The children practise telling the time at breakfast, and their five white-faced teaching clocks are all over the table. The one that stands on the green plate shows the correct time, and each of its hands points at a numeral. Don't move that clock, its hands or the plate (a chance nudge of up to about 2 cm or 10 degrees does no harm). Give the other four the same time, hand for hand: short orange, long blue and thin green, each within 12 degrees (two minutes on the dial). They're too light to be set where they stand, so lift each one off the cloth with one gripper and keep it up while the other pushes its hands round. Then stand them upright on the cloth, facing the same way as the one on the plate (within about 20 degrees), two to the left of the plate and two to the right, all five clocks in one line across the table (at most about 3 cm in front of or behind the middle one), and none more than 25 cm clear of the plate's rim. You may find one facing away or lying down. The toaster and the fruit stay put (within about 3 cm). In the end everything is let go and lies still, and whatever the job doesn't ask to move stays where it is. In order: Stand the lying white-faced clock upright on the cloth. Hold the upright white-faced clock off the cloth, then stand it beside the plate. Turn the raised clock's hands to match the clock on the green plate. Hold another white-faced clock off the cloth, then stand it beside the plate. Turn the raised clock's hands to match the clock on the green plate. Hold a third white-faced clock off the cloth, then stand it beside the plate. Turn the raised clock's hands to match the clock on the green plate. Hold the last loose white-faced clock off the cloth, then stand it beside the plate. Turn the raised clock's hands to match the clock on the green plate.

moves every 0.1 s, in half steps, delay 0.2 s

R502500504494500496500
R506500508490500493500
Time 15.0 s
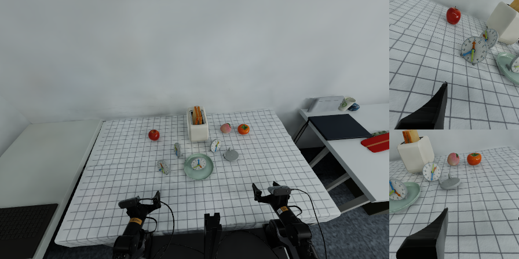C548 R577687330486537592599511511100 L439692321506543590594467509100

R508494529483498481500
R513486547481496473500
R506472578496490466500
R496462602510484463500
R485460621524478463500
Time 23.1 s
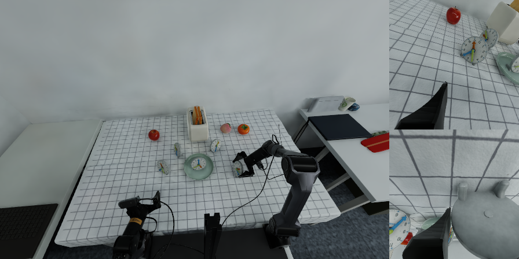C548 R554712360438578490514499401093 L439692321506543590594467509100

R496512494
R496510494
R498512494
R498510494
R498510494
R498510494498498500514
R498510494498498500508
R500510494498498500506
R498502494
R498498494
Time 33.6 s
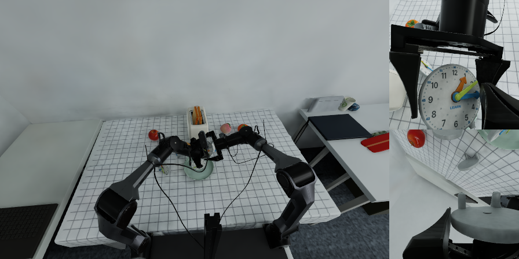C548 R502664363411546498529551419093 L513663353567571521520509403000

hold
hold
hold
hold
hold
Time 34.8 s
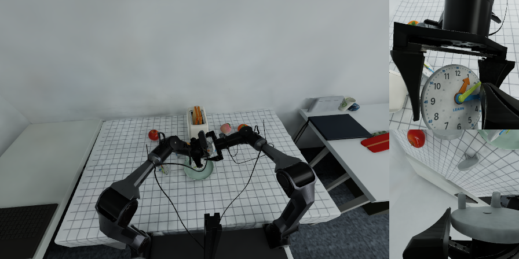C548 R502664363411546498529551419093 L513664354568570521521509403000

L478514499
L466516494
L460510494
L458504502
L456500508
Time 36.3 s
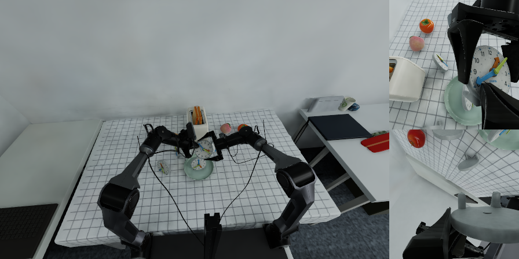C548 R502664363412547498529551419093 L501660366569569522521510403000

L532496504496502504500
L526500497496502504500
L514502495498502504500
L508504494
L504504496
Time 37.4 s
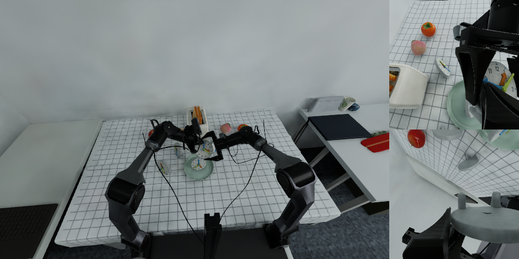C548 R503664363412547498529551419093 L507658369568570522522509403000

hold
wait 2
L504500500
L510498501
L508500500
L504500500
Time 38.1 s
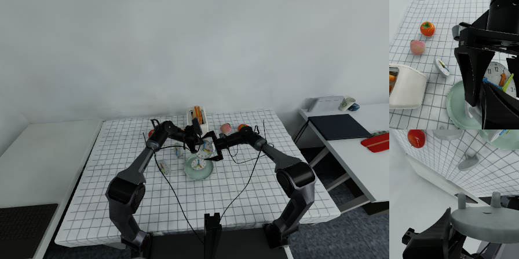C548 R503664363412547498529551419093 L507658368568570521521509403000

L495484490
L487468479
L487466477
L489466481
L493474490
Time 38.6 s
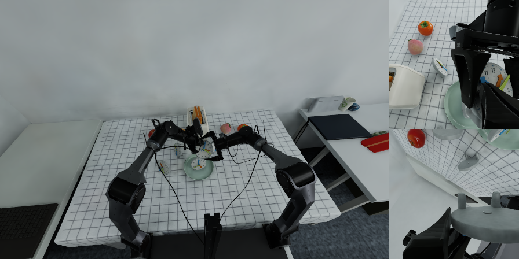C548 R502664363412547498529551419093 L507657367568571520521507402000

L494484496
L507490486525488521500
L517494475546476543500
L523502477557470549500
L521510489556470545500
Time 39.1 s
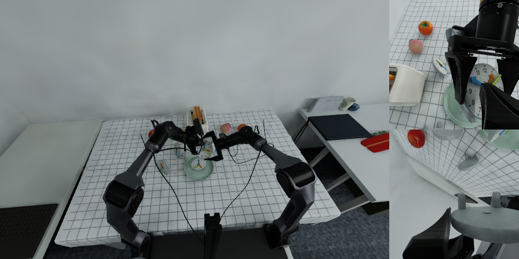C548 R502664363412547498529551419093 L508655364562574525522514403000

L512512507537478526500
L503510514521488511500
L505512522510496501500
L511522527
L509520523
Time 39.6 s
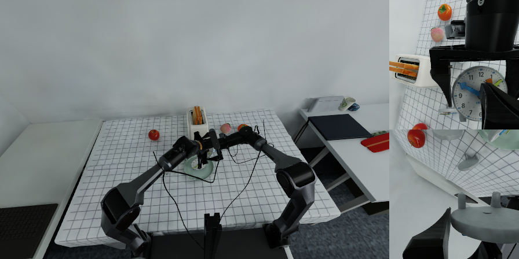C548 R502664363412547498529551419093 L511658362537577552527545415000

L505514516
L499508512
L497506512
L502510504
L504512496
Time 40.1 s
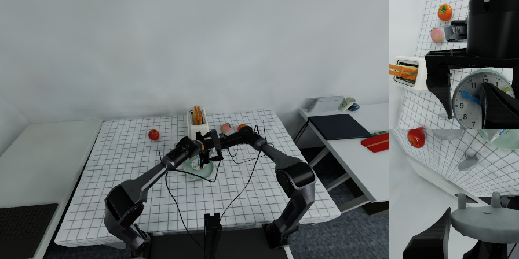C548 R502664363412547498529551419093 L513661364538576553526545415000

L505514490502498500500
L501516486
L497520482500494508500
L493520480499492512500
L487520481499486520500
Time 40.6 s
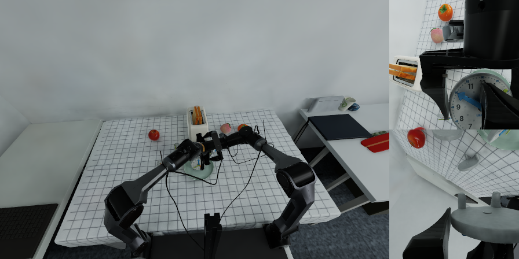C548 R503664363412547498529551419093 L514662363537576554528546416000

L481520483499484524500
L477518487499484524500
L474514491499486520500
L472512494501490514500
L470510496502494508500
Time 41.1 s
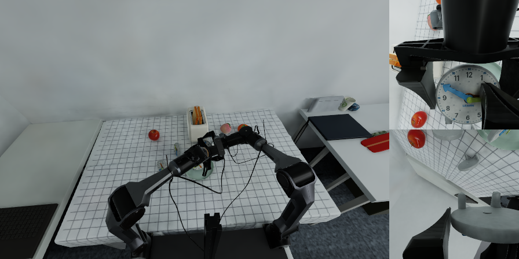C548 R503664363412547498529551419093 L511666359522580556528549418000

L474506499
L474504499
L482500499
L486498501
L488498503
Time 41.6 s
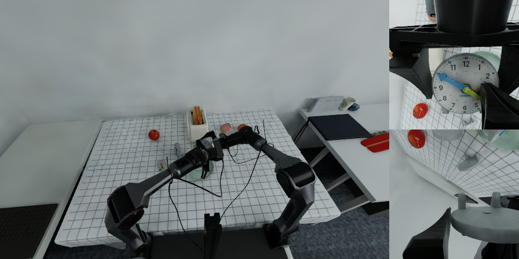C548 R503664363412547498529551419093 L508667358517581556528551418000

L488498503
L488498503
L488498503
L492498504
L496498502
hold
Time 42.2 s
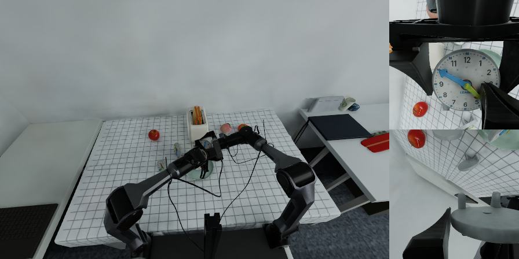C548 R503664363412547498529551419093 L507667358516581556529551419000

hold
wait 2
L500498502
L498498502
hold
hold
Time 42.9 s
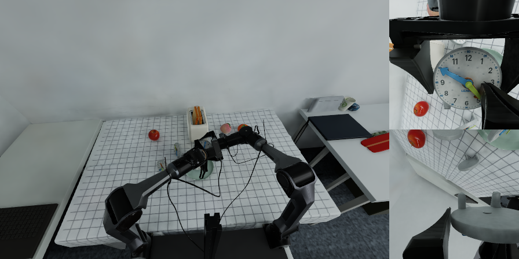C548 R503664363412547498529551419093 L506667358516581556528551419000

L501484488
L501468476
L501466474
L505470478
L497464514
L487456545
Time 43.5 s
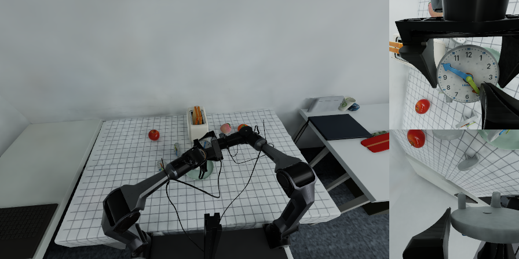C548 R502664363411546498529551419093 L506664356516581557528551419000

L483456557
L485468555
L496492534494500500500
L503510518492500500500
L507526512494500500500
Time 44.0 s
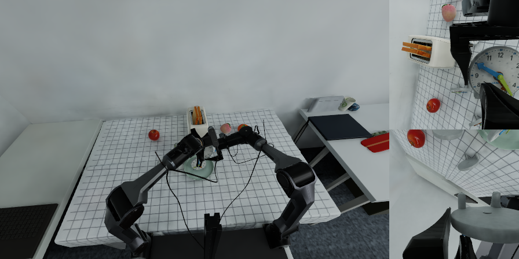C548 R502664363411546498529551419093 L502655366516579559528554420000

L511534515494502498500
L513528513
L512524507
L524514503
L536506504
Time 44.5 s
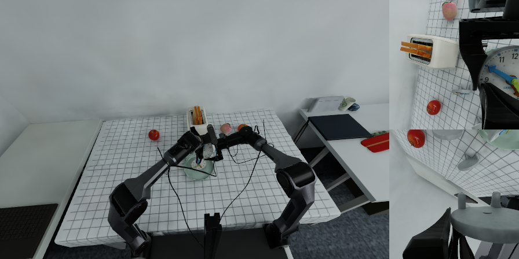C548 R502664363411546498529551419093 L502657369516580558528553420000

L544504500497506490500
L546502493497510484500
L549506485497514476500
L549510481498518472500
L539510478497514478500
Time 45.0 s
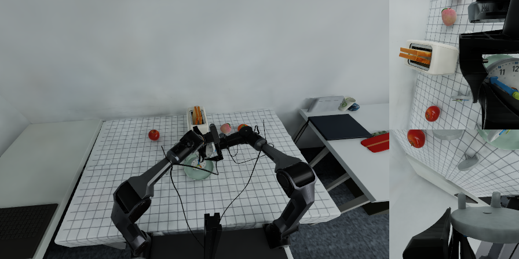C548 R503664363412547498529551419093 L507658371521579557528551419000

L527508479497510484500
L517506485497506490500
L511504489496504494500
L508502492496502496500
L508500494
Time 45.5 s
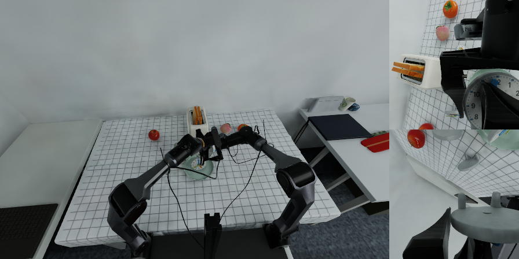C548 R503664363412547498529551419093 L512659368534576555526549417000

L506500494
L506500494
L506500496
L504500498
hold
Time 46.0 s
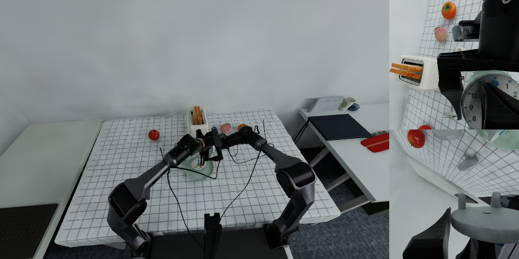C548 R502664363411547498529551419093 L513660367535576554527547416000

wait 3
L502500498500500498500
L504502494
L504504496
L502502496
L493488488
L485472479
L483470479500498502500
L485476481
L493484488
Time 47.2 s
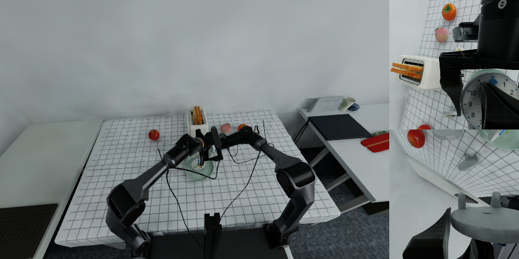C548 R502664363411546498529551419093 L512657366536576554527547416000

L496490492
L484512467501492510500
L471534442501484520500
L464550434501480526500
L461554444500480528500
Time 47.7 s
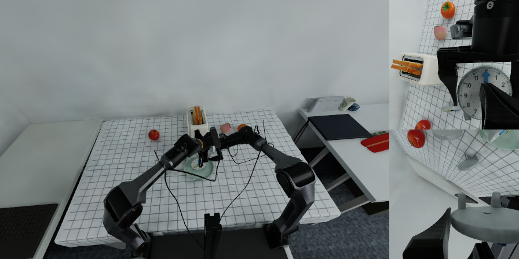C548 R502664363411546498529551419093 L510657362533578554528547416000

L472538470501486518500
L482524493501492510500
L492520508
L495524516
L497522514
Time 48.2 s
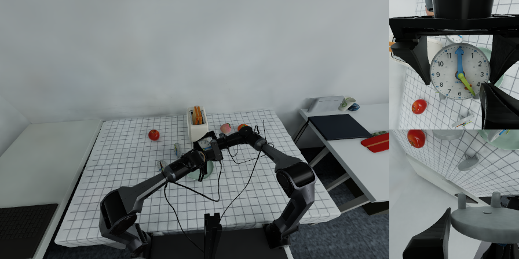C548 R502664363411546498529551419093 L506665353517581555529550418000

L497518512
L483510511
L467506512
L461500520
L461490522
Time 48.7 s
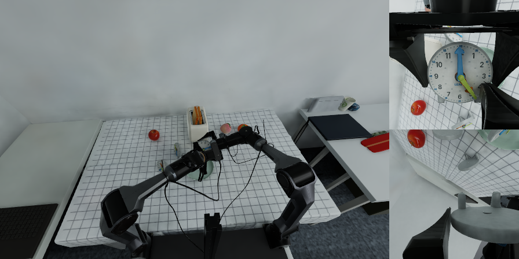C548 R502664363411546498529551419093 L505667355517581556529550418000

L468484526
L476480529
L488476533
L498472534
L505484526
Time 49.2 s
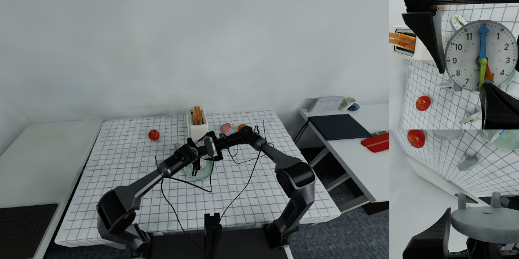C548 R502664363411546498529551419093 L498665360516581556528551419000

L507494516
L504502508
L500504504
L498504502
L498504502
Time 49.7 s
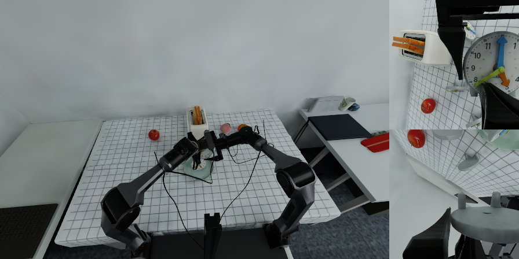C548 R502664363411546498529551419093 L499661364517581557528551419000

L498504502
L498504502
hold
hold
hold
hold
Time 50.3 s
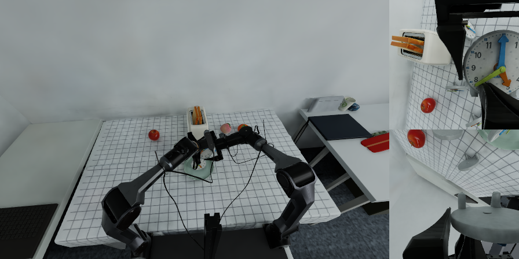C548 R502664363411546498529551419093 L499662365516581556528551419000

L497490488
L493478476
L493476474
L495474476
L488488471509512478500
L480500463514524461500
L480510467517530455500
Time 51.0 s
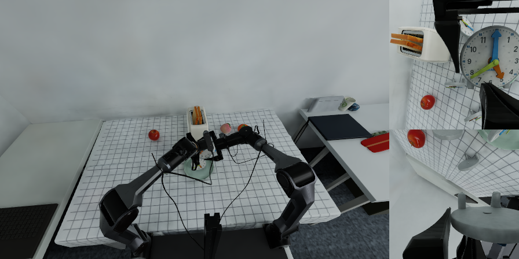C548 R502664363411546498529551419093 L497660362516581556528550418000

L485516477518528457500
L497508490514518471500
L500498496509508484500
L502492498504502492500
L500492498504500496500
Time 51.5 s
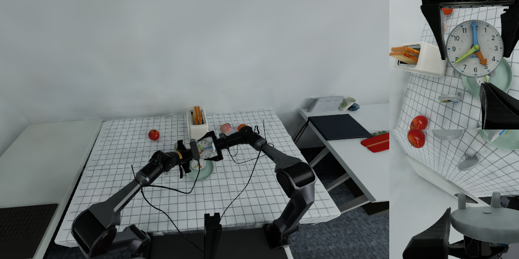C548 R502664363411546498529551419093 L494663356544570556526549417000

L500494498
L500496498
L500496498
hold
hold
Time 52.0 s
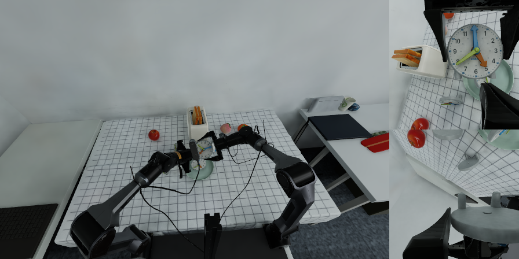C548 R502664363411546498529551419093 L494662356545569557527551418000

hold
hold
R504506502502498496490 L480502495
R508510502504498494490 L462504492
R536540510521488477490 L434524498488490501540
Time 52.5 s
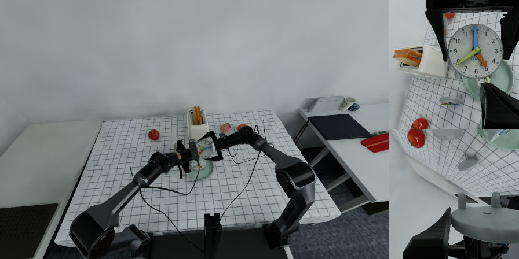C548 R502664363411546498529551419093 L494662356545568557528550418000

R561572515536480462490 L414540505476482503540
R603596528549468443490 L402572525452462503540
R632610537556462431490 L400596540434448506540
R656592541556452423490 L393612548425434508540
R670572541552446421490 L385614548423424512539
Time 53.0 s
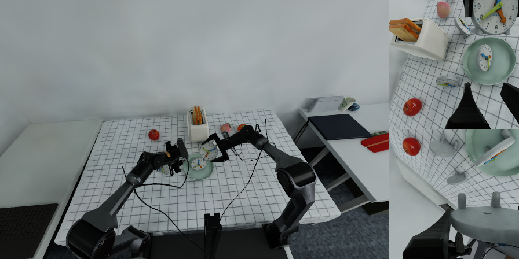C548 R512673365423564499550558436093 L478669358537576553540538417052

R682546542547442418490 L376608535429422514523
R690530541541442418490 L374600525433420516508
R686538538530444422490 L397574512449438515500
R680550534524446423490 L426552502463456512500
R645582526511456439490 L458526498479478509500
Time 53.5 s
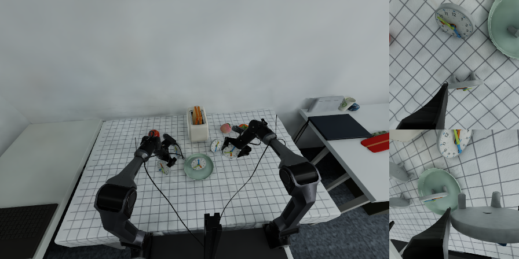C548 R546684373465594505592535482093 L455691366510597522579506439098

R613614520503464452490 L480510497490490505500
R569630514494478470490 L490504497494498504500
R539630510489488483490 L492502498
R522604507488496491490 L494504498
R514584505488500493490 L494504498
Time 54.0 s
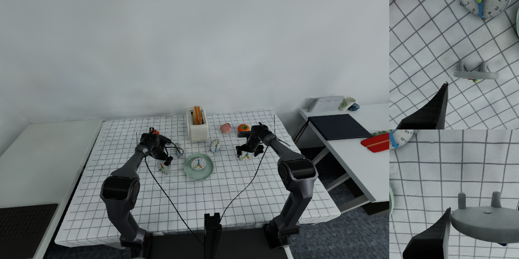C548 R569701375496600504599503510093 L448695366504599513587503451098

R512558505492500496490 L494504500
R512544503 L496502500
R510528505
R510520505
R510518503
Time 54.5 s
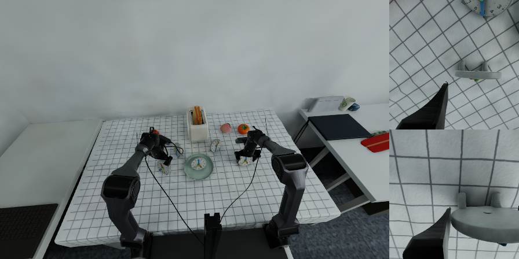C548 R570713375498600497599502511093 L448696367503599512587503451098

R510518503
R510518503
R510516503
R510516501
R508516500
R508516500
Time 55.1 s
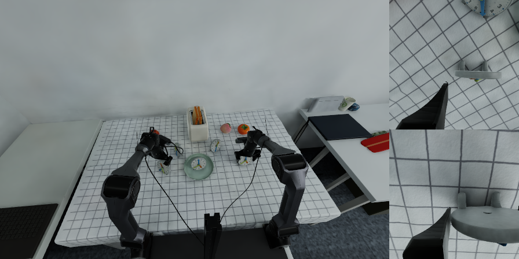C548 R570713376499600498599502511093 L448696367503599511587503451098

R508516498498500498514 L500508500
R508516498498500498508 L500516500498502500500
R508512498498500498506 L500536498494502502500
R504500498 L502552498490504501500
R500480500504500500500 L502564496488504501500
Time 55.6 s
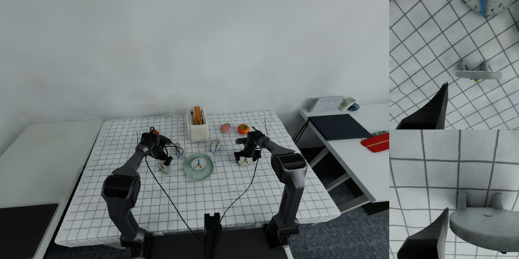C548 R571715376499600497599501511099 L448697367503599510587502450098

R500466502 L502568496488504501500
R500438502512500501500 L502564496488502501500
R500412502516500501500 L502558496490500501500
R498398502518500503500 L502550496492500502500
R498400498516500503500 L502542496494500500500
